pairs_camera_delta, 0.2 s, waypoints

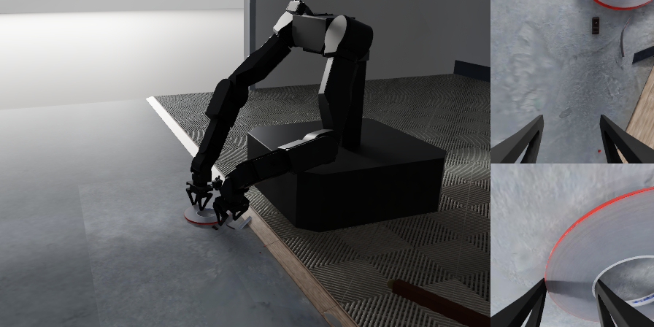R -188 168 2065, -11 95 28, 63 29 -72, 51. L -60 192 1759, -20 80 56, 77 -22 59, 59. Camera 883, 0 -94 -34

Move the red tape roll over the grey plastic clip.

R: position x=+16 y=-7 z=-42 rotation rx=-1.5 ry=+8.1 rz=+2.8 grip=-4 | L: position x=+0 y=+0 z=+0 rotation rx=+0.0 ry=+0.1 rz=+0.0 grip=+1
